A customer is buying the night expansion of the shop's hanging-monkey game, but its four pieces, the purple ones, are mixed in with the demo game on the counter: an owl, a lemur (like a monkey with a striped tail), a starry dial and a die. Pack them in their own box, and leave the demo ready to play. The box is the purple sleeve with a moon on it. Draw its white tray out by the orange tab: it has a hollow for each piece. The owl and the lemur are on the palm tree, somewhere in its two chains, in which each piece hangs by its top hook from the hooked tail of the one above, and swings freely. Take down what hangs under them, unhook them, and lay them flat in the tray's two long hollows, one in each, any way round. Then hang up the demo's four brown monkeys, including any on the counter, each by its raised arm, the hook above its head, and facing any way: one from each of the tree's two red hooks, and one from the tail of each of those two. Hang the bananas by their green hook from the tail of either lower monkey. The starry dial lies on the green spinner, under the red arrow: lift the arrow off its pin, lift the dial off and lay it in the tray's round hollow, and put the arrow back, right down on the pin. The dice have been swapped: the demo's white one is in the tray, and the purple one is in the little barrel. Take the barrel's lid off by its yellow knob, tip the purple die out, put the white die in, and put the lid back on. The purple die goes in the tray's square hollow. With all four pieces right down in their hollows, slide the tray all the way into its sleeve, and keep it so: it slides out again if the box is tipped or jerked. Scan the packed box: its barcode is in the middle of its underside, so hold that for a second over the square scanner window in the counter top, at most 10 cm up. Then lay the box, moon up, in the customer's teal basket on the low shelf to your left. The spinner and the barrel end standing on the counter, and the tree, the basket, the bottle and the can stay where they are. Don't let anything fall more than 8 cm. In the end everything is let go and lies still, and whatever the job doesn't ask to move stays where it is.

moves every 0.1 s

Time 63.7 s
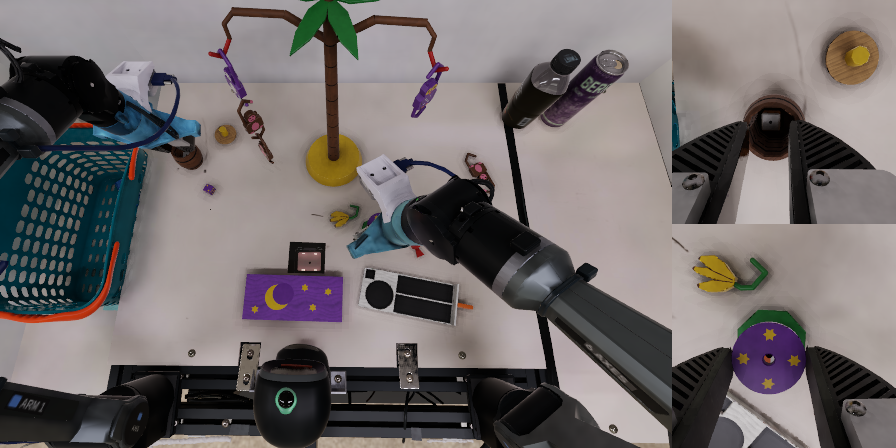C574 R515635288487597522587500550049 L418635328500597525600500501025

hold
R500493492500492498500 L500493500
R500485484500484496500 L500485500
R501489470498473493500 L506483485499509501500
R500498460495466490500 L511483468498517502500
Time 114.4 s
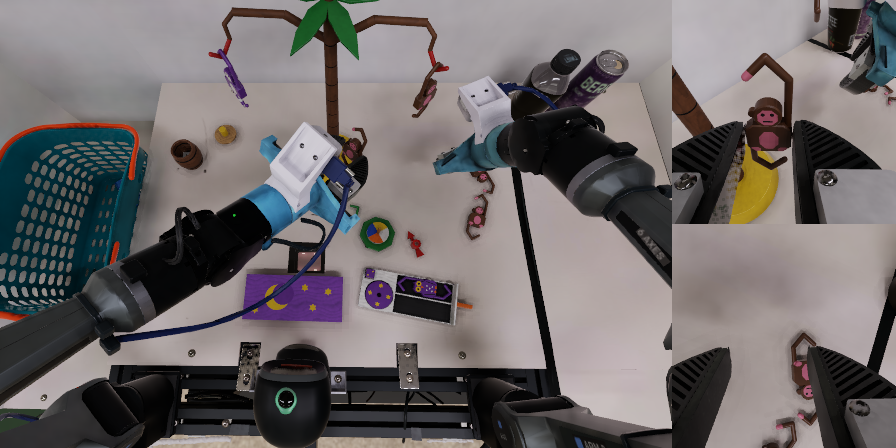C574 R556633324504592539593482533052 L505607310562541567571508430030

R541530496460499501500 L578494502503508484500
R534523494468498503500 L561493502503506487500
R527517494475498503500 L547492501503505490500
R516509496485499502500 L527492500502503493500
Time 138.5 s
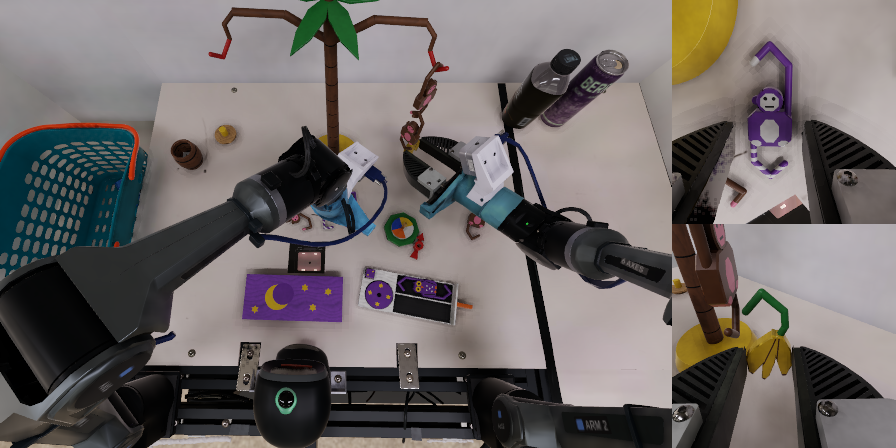C574 R528624321436528572575502566030 L495646298509599512578500438044

R490504490
R491505490 L501491501
R492506491 L501482500
R495505493 L494481500500511502500
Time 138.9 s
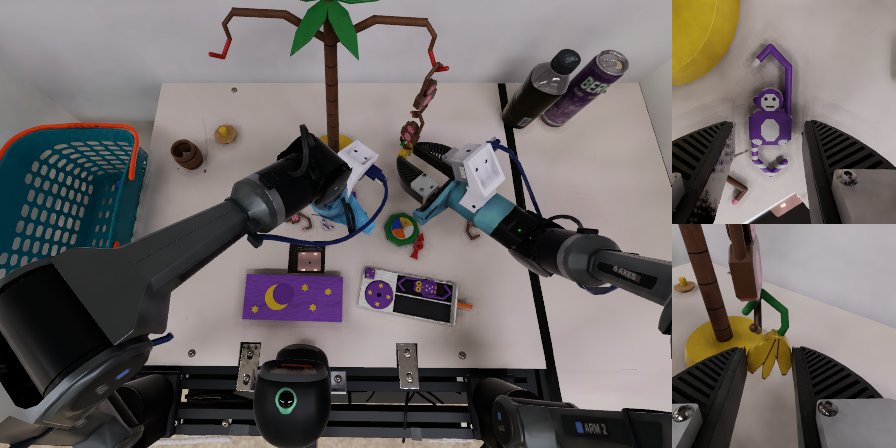C574 R526625319436528572575502566030 L495644298510599512578500437044

R497503495 L487482499500521505500
R498502497 L480488498500532507500
R499502497 L475492498500537508500
R499502497 L471496499499540508505
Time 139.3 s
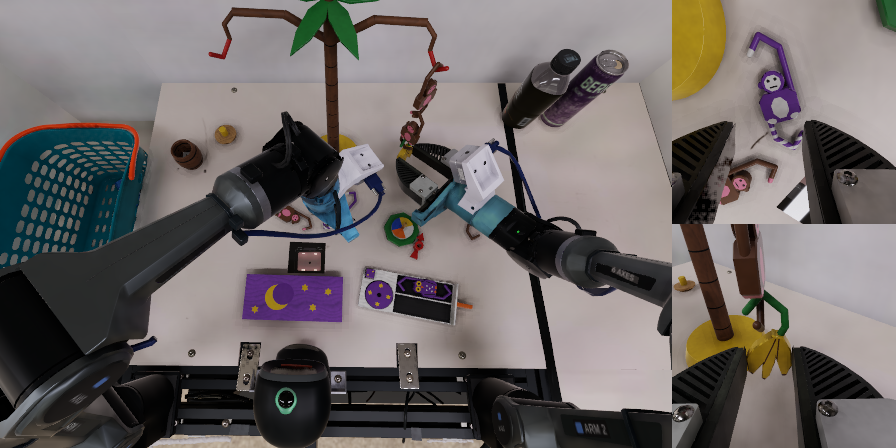C574 R526625319437528572575502566030 L491640298508599510551505414045

R499502497 L469499498498540509505
R499501498 L469501498498540509505
L469501498498540509500
L469503499498541509500
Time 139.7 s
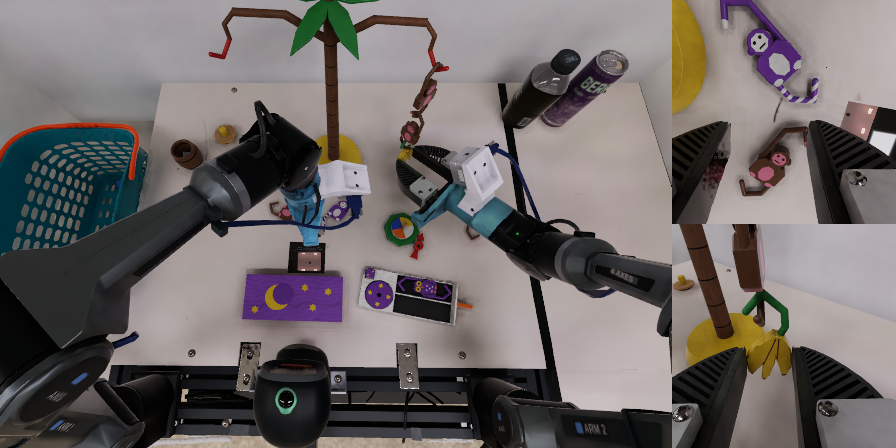C574 R526626318437529572576503565030 L483640298504600507507506400050

L468504501498541509500
L469505502498539509500
L469506502498537509500
L474505501498530507500
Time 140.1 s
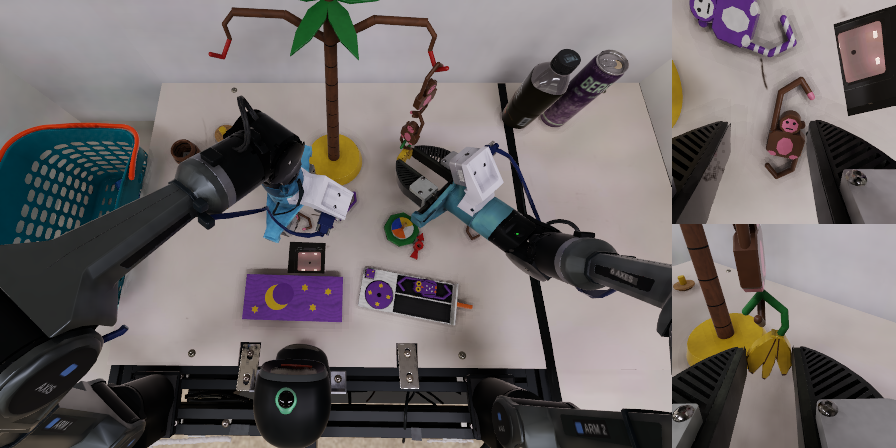C574 R526626318437529572576504565030 L476642299499600504464504407050

L478503500498523506500
L485501500498513504500
L490500500499506503500
L492500499499502502500
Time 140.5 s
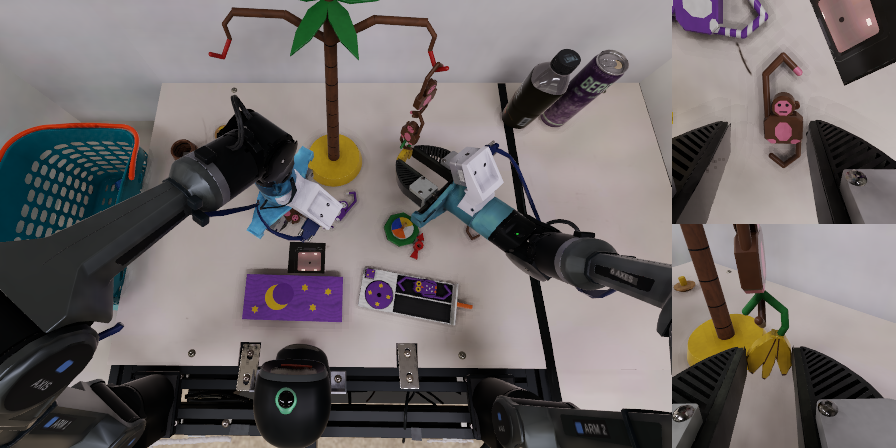C574 R526625318437529572576504565030 L473642299498600504450502414050

L492500499
L492500499
L492500499
L494499499
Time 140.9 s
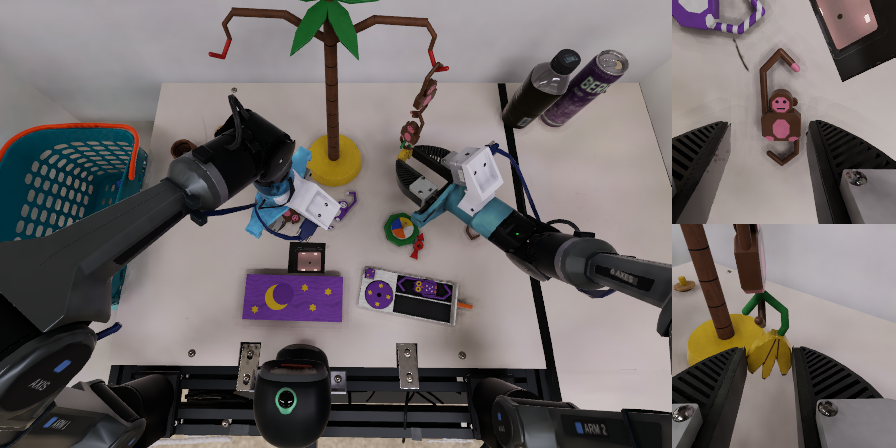C574 R526625318437529572576504565030 L472642299497600504450502414050

L496500498
L498500499
hold
hold
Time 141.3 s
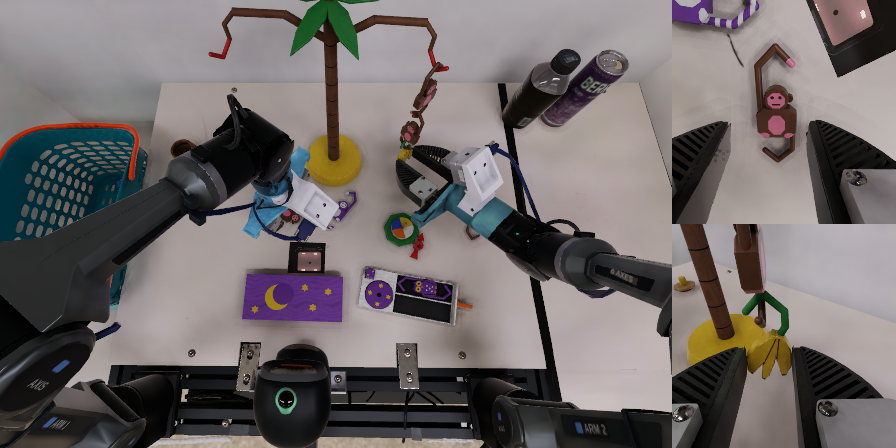C574 R526625318437529572576504565030 L471642299496600503450501414050

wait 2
R500503499 L498506499500499500500
R500506499 L497512497
R500509498 L498516498500499500495
R500512498 L500516501501499500495
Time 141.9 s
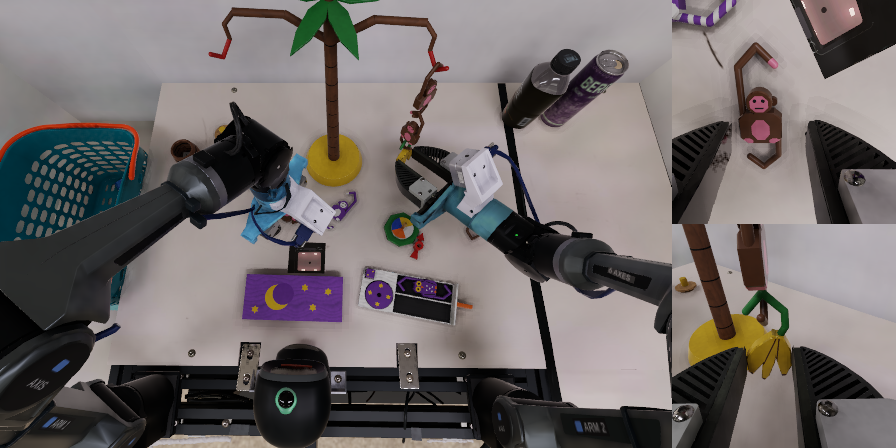C574 R526626318437528572576504565030 L469645297495600501450498414048

R501510499 L503511504501499499492
R501507500 L502508504501499499492
R500505500 L502506503501499499492
R500504500 L502505503501499499492
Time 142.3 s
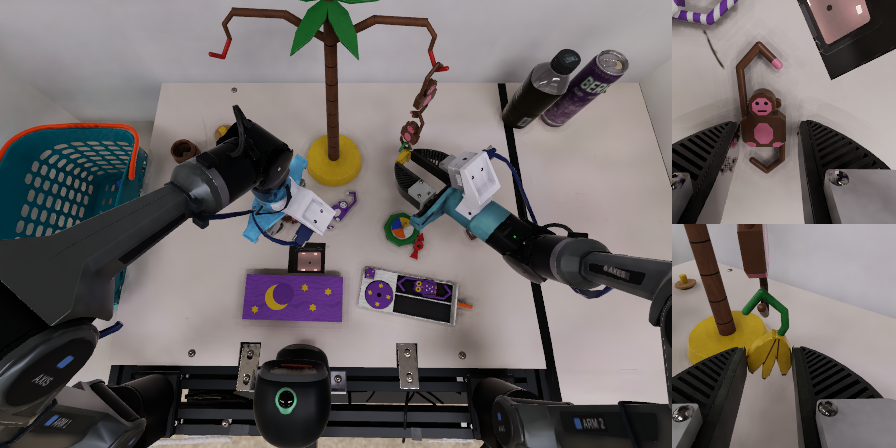C574 R526627318437528572576504565030 L470646297495600502450499414037

R500504500 L502505502501499500492
R500504500 L501505501500499500492
R500502500 L501504500500499500492
L500504499499499500492
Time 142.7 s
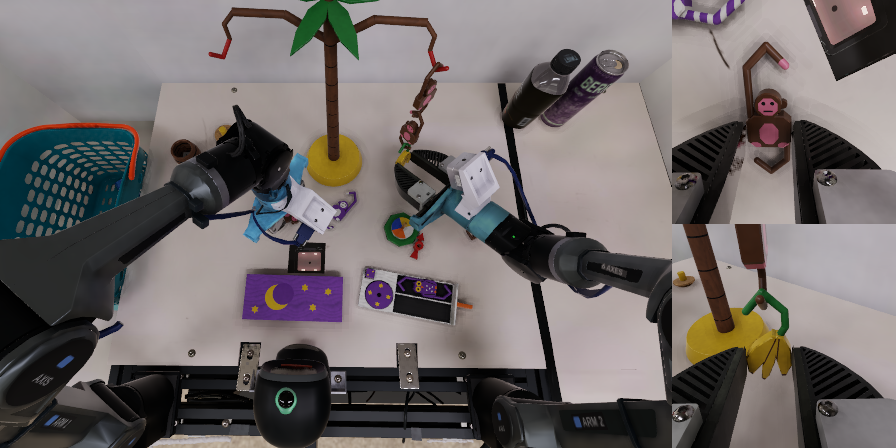C574 R526628318437528572576504565030 L470646298496600503450500413030

L500504499500500500495
L500504499500500500495
R500500500500500501518 L500504499500500500506
R500500500500500501518 L500504500
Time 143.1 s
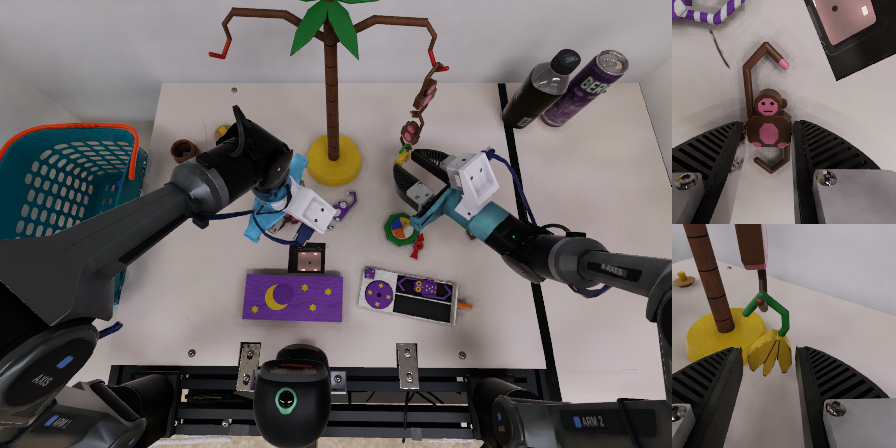C574 R526628318437528572576504565041 L470646298496600503450501413030

R500500500500500500512 L500503500
L500504500
L500503500
L500503500
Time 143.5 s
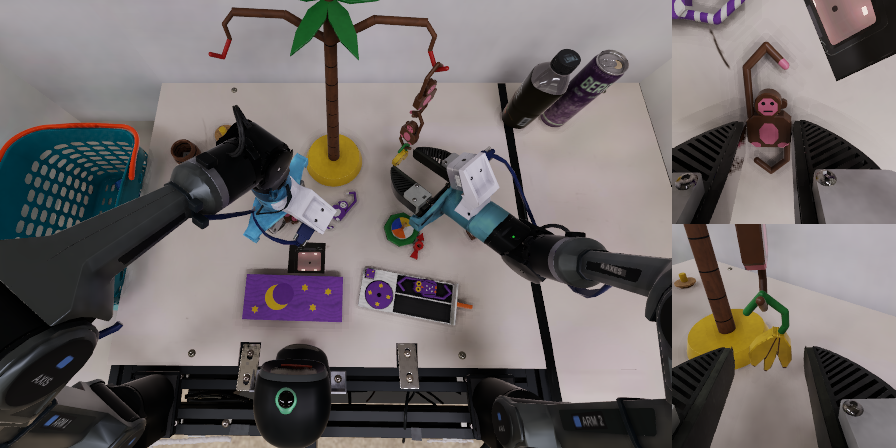C574 R525628318436528572576504565047 L470646298496600503451501413030

L500504500
L500503500
L500503500
L500504500
L500503500
L500504500
L500503500
L500504500
L500504500
L500503500
L500503500
L500503500
L500504500
L500504500
R508501490499500500500 L499492502502498499500
R516503481498501500500 L499481504504496498500
R509510477487506498500 L498475513514487492500
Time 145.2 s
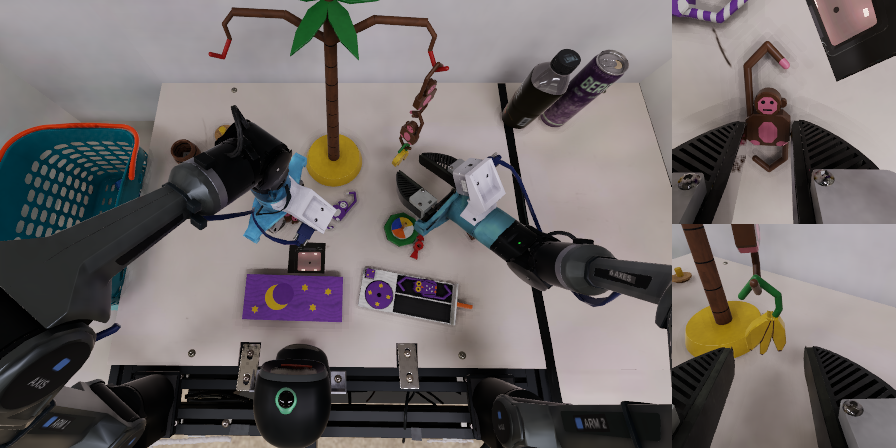C574 R529629314439531573577505563047 L470645298497600505453502412027

R497516477478511497500 L499471522524479487500
R483519481471516497500 L500469530530474480506
R478522485468520497500 L502469534532473477500
R500500500500500500500 L500500500500500500506
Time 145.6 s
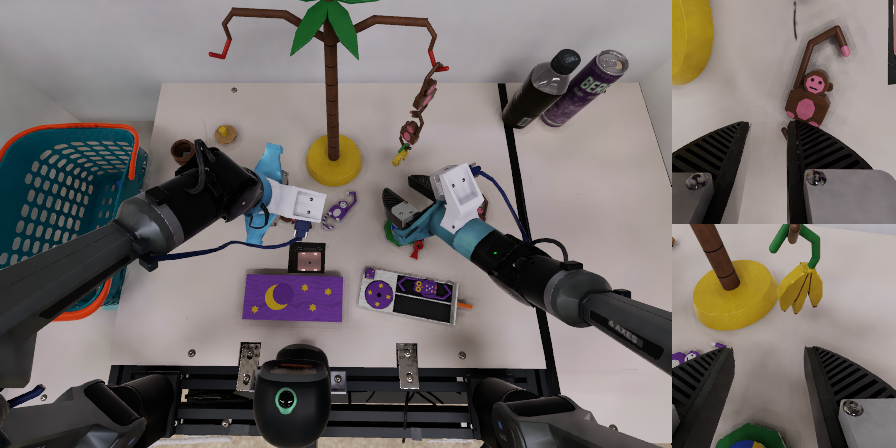C574 R524635308450553569585516549047 L468640304507595531479532408022

R500500500500500500500 L500500500500500500506
R499493502505497501500 L500499496498503501500
R492499497 L501493501503498497506
R498500498 L504489505503499497500
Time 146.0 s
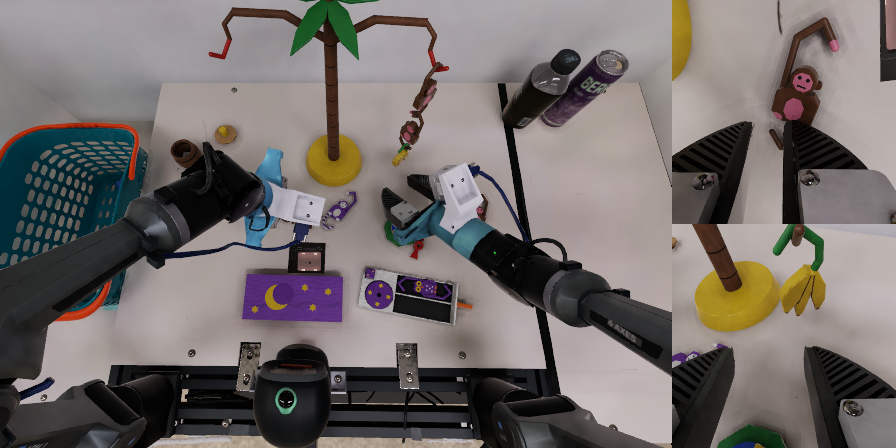C574 R523634308449551569584515552047 L467643302505596527476527407018

R500500500 L504488505503499497506
L503488505503499498500
L503488505503500498506
L503490505503500498500
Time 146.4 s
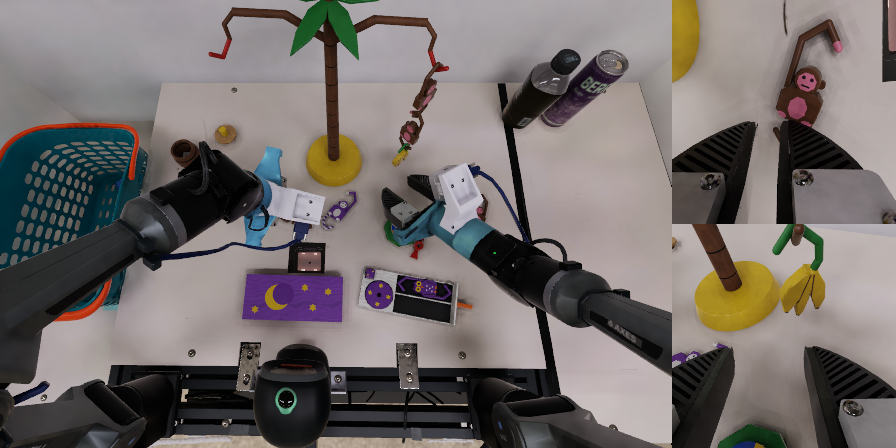C574 R523634308449551569584515552047 L468642303506596528477529407013

L503493504502500499506
L502495503
L501497502501500499506
hold
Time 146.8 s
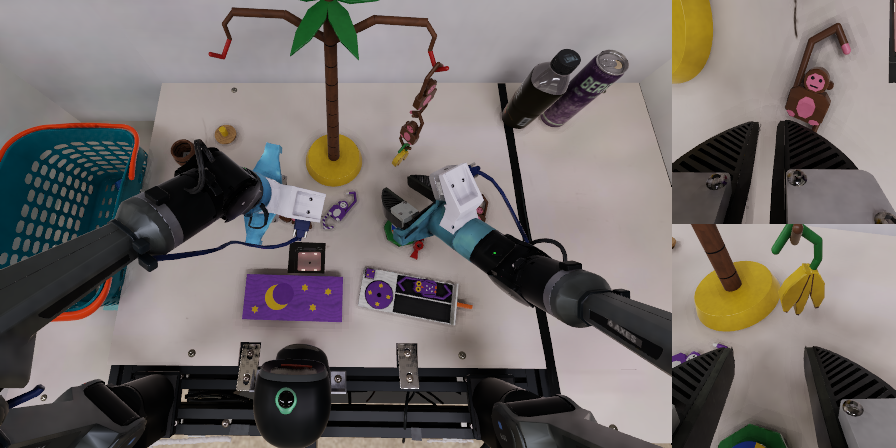C574 R523634308449551569584516551047 L468640304507595530478530407009

L500500500500500500506
hold
L500501499499500500506
hold
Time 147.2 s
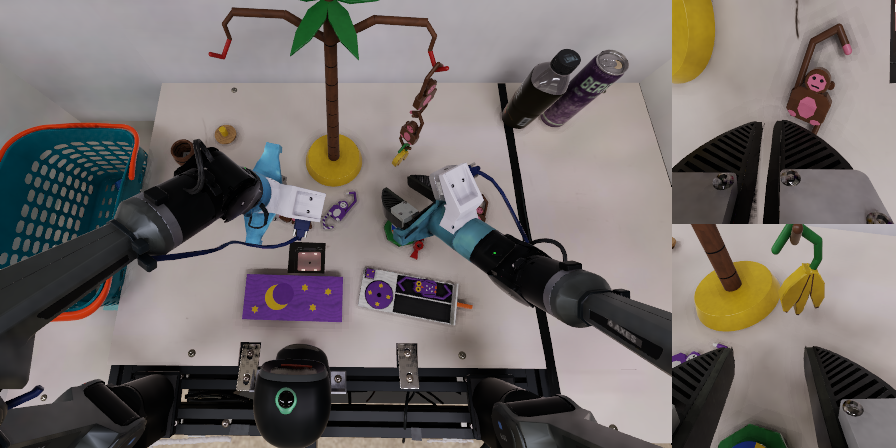C574 R523634308449551569584516551047 L468640304507595530478531407005

L500501499500500500506
hold
L500501499500500500506
hold
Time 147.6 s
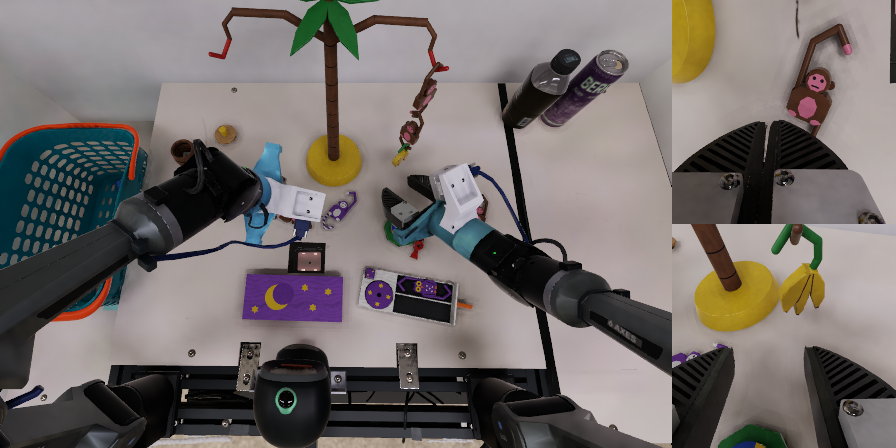C574 R523634308449551569584516551047 L468640304507595530478531407000

L499501500500500500506
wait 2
R501493499 L501499494494506504526
R502485497 L501498488489511508526
R502482496 L503502484483517512540
